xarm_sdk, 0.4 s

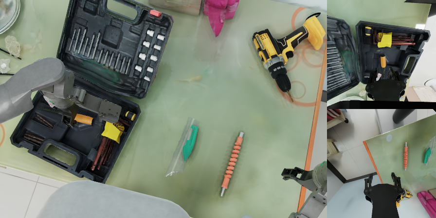R 277 -321 148, -1 0 -100, 27 96 0, 71. L 317 267 86, 0 0 -100, -100 0 0, 44. Camera 112 -27 1075, 27 7 -96, 26 -96 0
right.set_servo_cartesian([277.0, -320.6, 148.5, -180.0, -0.4, 164.5])
right.set_gripper_position(837)
left.set_servo_cartesian([317.4, 267.1, 85.8, 179.9, 0.1, -89.7])
left.set_gripper_position(518)

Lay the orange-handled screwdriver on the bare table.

right.set_servo_cartesian([277.7, -321.0, 149.3, -180.0, -0.2, 164.4])
right.set_gripper_position(850)
left.set_servo_cartesian([315.5, 265.5, 71.8, 179.9, 0.2, -89.7])
left.set_gripper_position(511)
